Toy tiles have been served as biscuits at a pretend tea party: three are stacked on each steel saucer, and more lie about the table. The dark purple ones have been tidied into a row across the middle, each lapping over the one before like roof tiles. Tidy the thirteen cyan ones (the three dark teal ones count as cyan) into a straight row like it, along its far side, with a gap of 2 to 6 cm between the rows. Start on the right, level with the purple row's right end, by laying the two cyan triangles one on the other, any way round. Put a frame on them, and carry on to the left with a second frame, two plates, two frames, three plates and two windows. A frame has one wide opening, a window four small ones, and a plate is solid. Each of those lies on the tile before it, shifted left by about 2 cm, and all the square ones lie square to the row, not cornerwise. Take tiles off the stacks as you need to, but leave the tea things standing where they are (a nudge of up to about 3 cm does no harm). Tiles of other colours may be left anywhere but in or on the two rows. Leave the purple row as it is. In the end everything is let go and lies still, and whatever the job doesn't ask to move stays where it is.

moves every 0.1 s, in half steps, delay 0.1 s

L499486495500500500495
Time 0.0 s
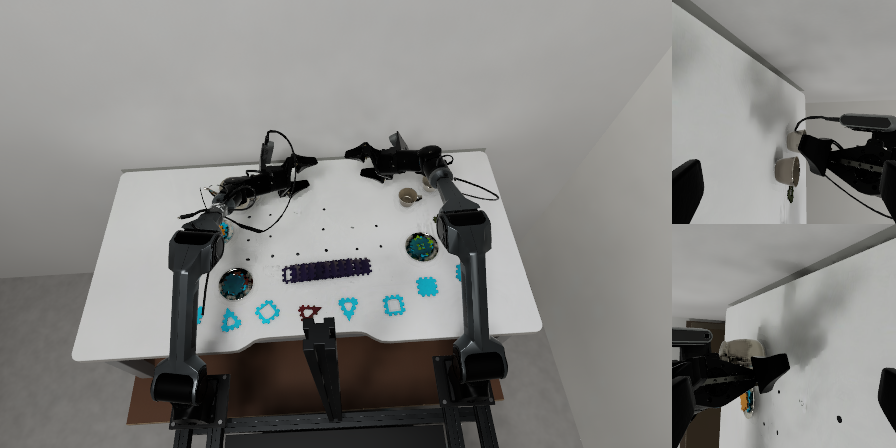C559 R507724436413539531544589511100 L477729431587526541528404503100

L495472490500500500495
L479456454499502506493
L461438425499502513495
L444440389499506525492
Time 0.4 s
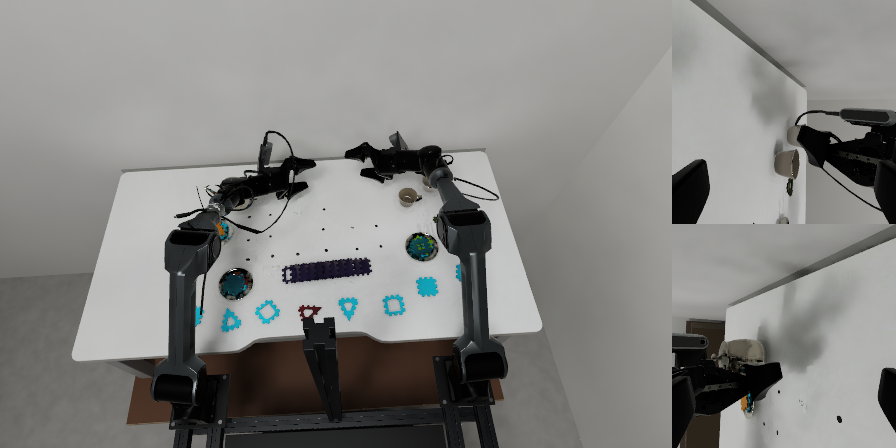C559 R507724436413539531544589511100 L475726426587529540529405506092

L434450366497510536494
L427470351495514546493
L423486346494516552495
L421498345491514558493
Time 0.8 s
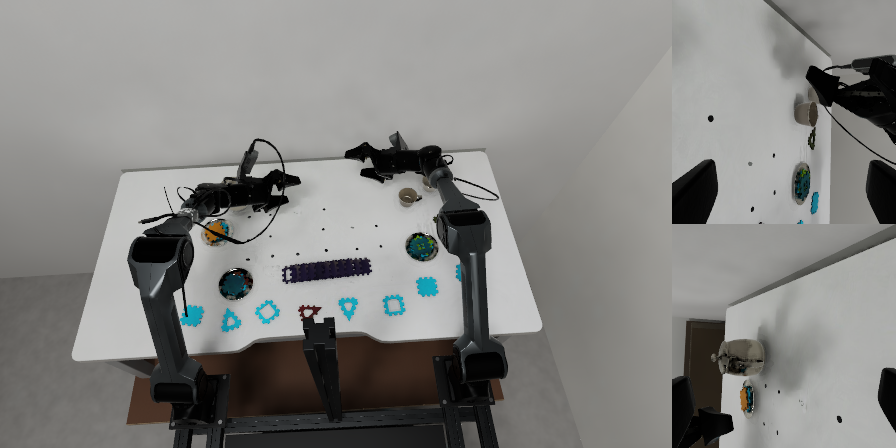C559 R507724436413539531544589511100 L464718404582547533548413506083

L420506346489514561494
L417512347488514565492
L416516346490516567495
L414522345492516568495
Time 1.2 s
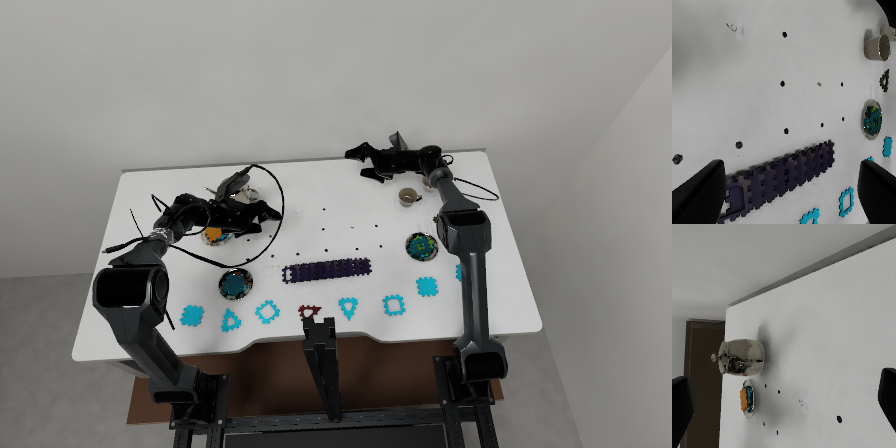C559 R507724436413539531544589511100 L451717378563574523575434504073

L416526346492516568500
L420532346491514565500
L420536346492514560500
L422546350495514555500
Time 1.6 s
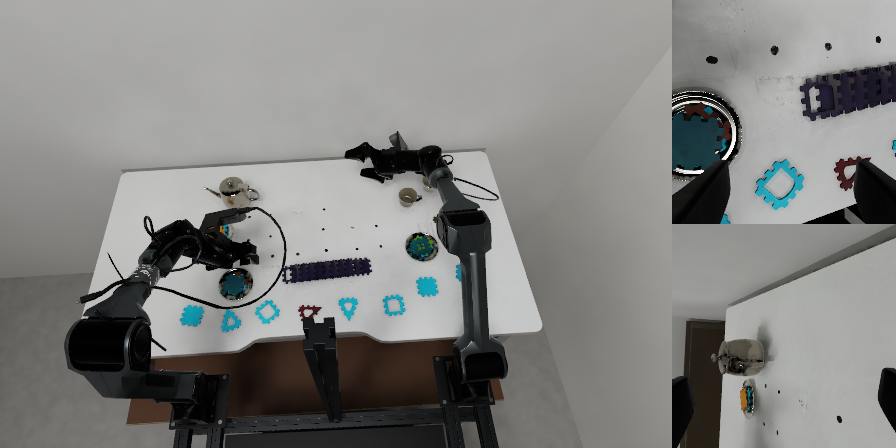C559 R507724436413539531544589511100 L437721352533593513594467498070

L423556353495512551500
L436568382496510542500
L449576411499508532500
L471566455502504520500
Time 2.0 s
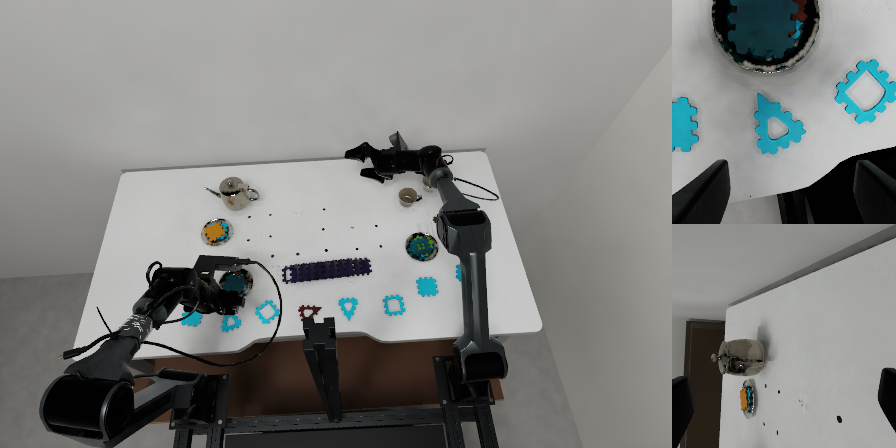C559 R507724436413539531544589511100 L426730328507600506599493491070

L488552486505502510500
L498528503505500503500
L501514505
L501508503
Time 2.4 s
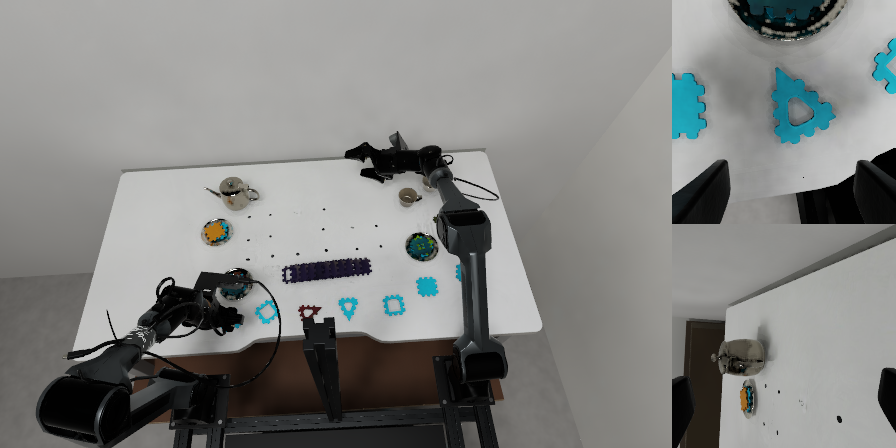C559 R507724436413539531544589511100 L423737324501600508600499490070

L500506500
L501506498
L501506498
L501504498
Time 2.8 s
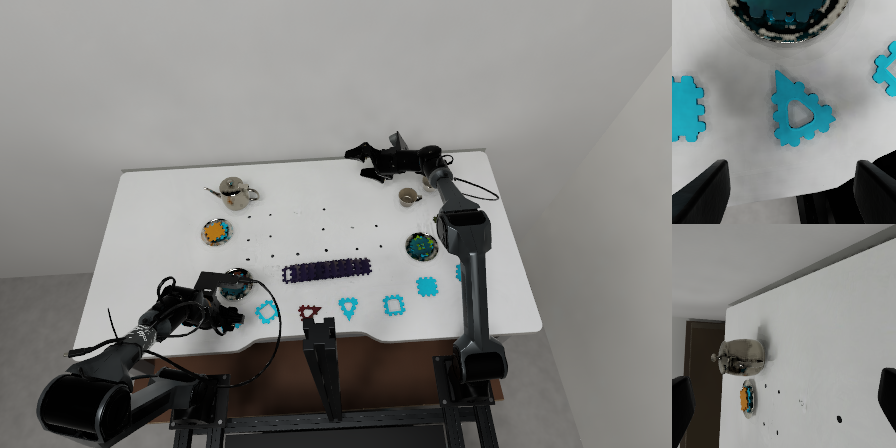C559 R507724436413539531544589511100 L423738324501600508600499490070

hold
hold
hold
L509516508
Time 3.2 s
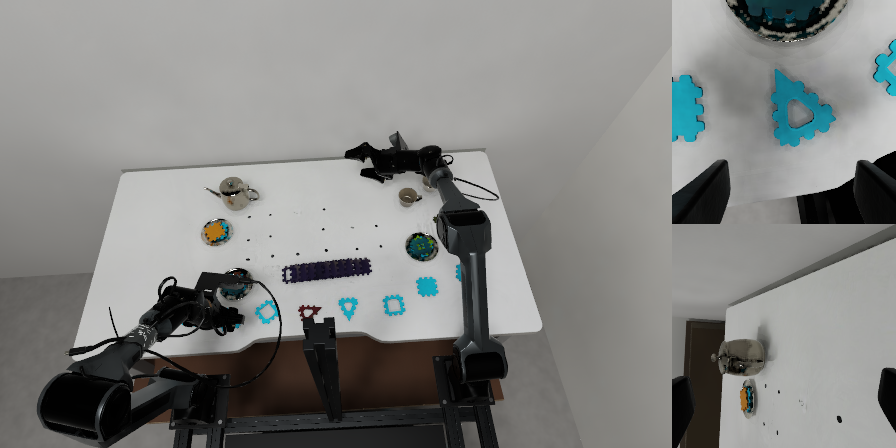C559 R507724436413539531544589511100 L423738324501600508600500490070

L516532517
L520552521
L520566521
L514556515
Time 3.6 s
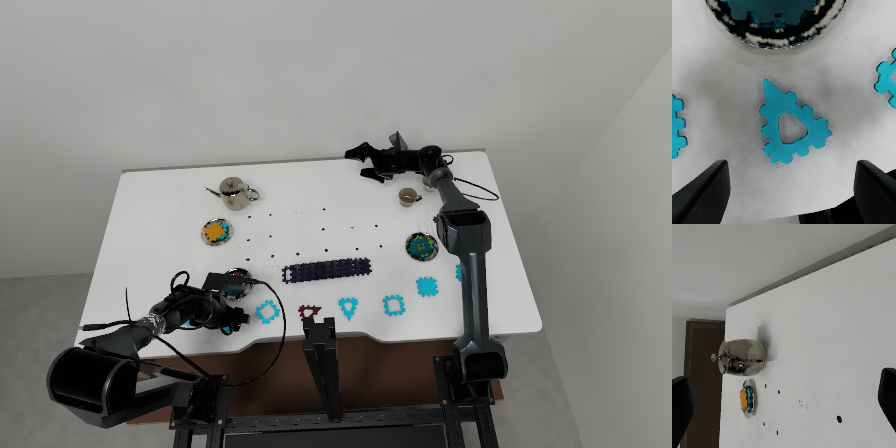C559 R507724436413539531544589511100 L426745326501600507599500490070

L508540510
L503526507
L501522503
L501518503
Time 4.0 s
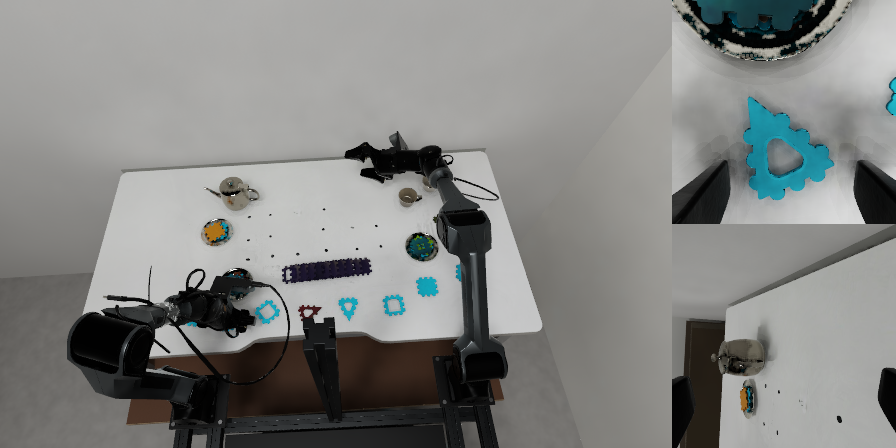C559 R507724436413539531544589511100 L427752327501600508599500490070

L500514500
L500508500
L500504500
hold
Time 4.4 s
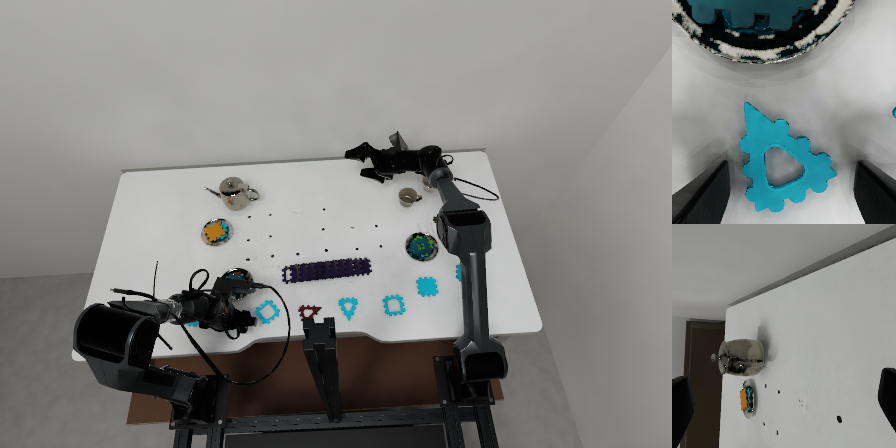C559 R507724436413539531544589511100 L427754327501600508599500490070

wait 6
L498502499
L498502499503500499471
L498502499503500499471
L498502496500500500485
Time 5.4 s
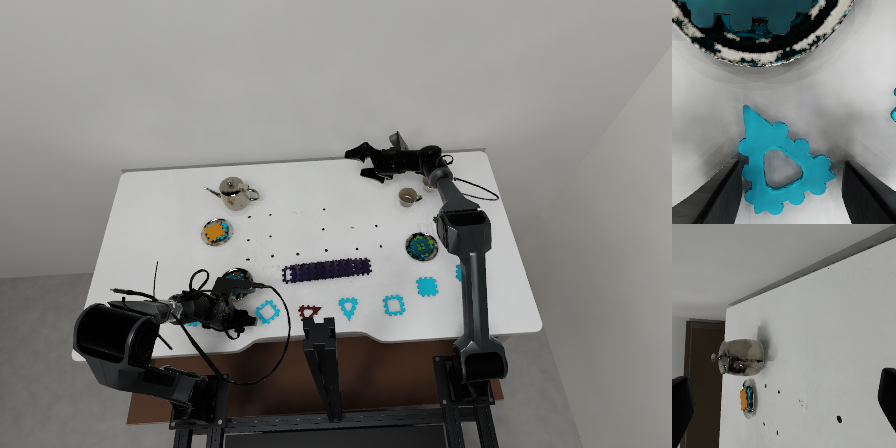C559 R507724436413539531544589511100 L427754328502600509599499490052

L498502496497500501493
L498502496497500501492
L498502496497500501492
L498488496
L498476496
L515452509502506501490
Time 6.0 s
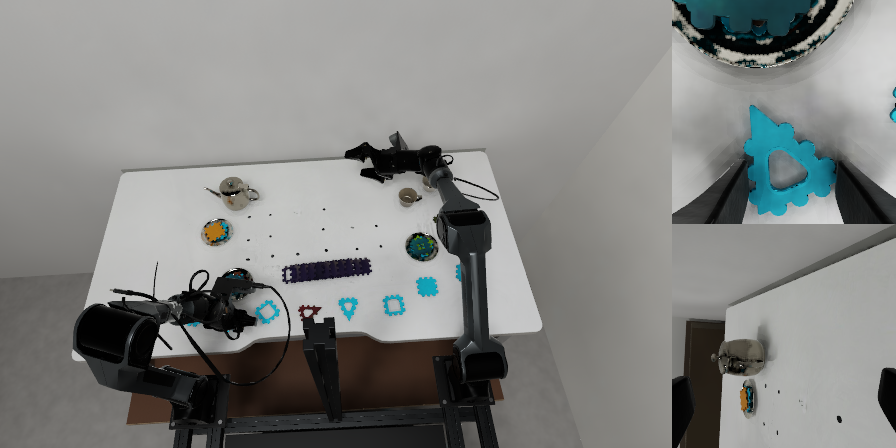C559 R507724436413539531544589511100 L427753328501600509599500489048

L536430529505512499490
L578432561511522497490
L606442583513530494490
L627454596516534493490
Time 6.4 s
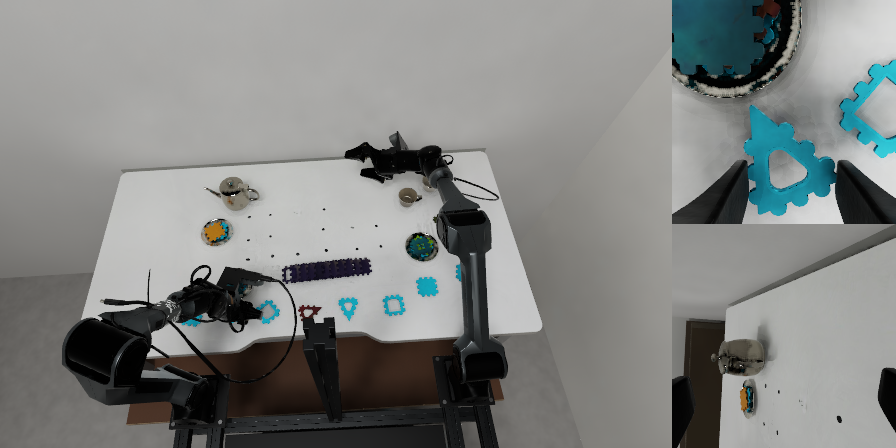C559 R507724436413539531544589511100 L435745333502599512598500479048

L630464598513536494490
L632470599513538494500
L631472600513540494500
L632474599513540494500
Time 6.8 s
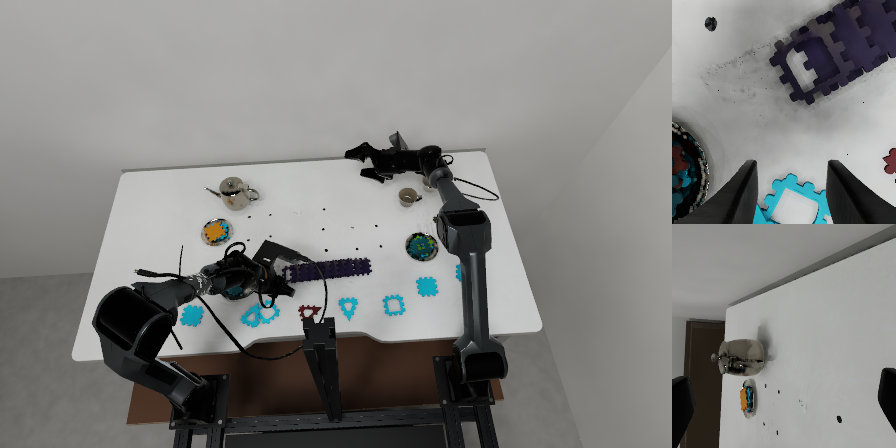C559 R507724436413539531544589511100 L456740350509598519591500459038

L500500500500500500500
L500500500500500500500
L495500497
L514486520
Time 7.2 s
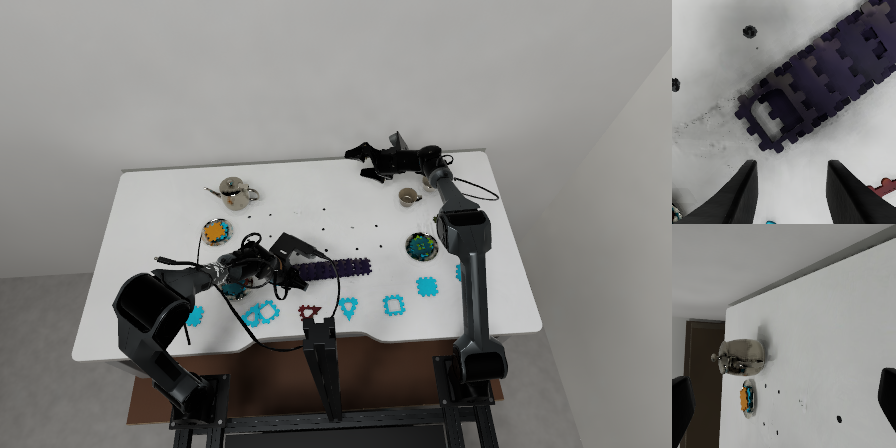C559 R507724436413539531544589511100 L462741354510598519588500452038

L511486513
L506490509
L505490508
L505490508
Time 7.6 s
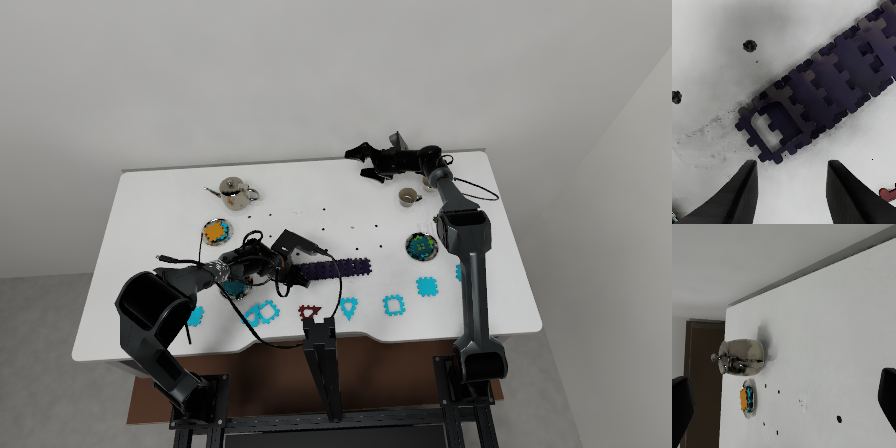C559 R507724436413539531544589511100 L463740356511597520588500452038

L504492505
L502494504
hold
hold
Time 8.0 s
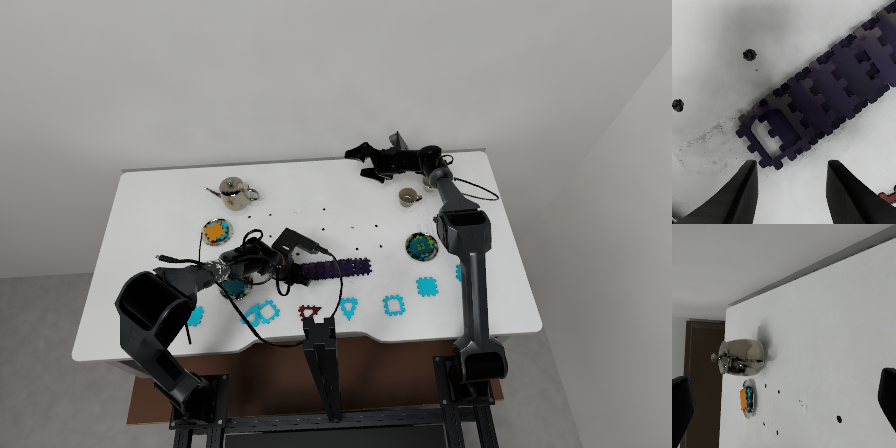C559 R507724436413539531544589511100 L464739357512597521587500451038

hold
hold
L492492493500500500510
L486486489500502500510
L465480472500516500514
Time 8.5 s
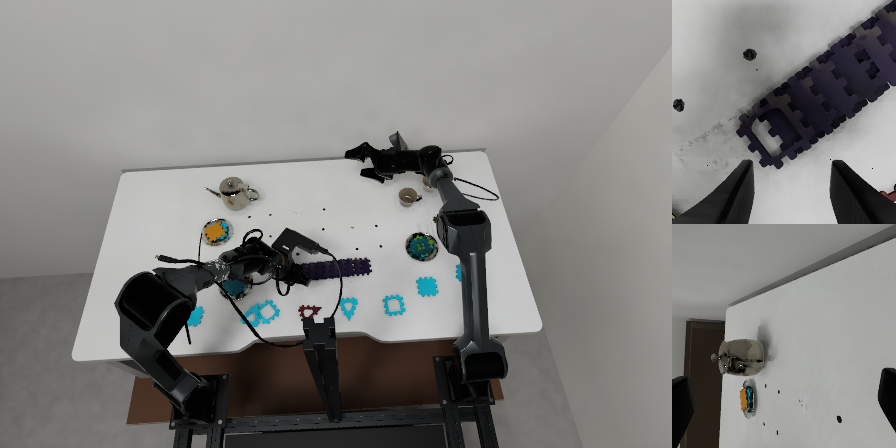C559 R507724436413539531544589511100 L464739357511597521587500451045

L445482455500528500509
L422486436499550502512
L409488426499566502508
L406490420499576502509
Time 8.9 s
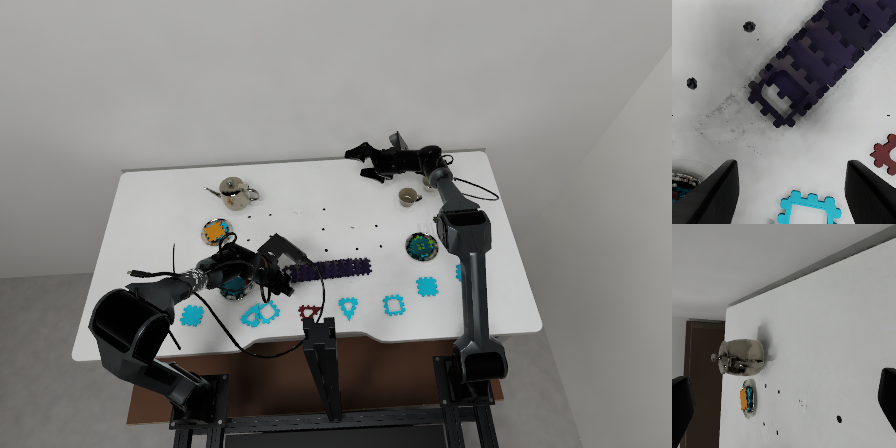C559 R507724436413539531544589511100 L454735350515597519575501434061

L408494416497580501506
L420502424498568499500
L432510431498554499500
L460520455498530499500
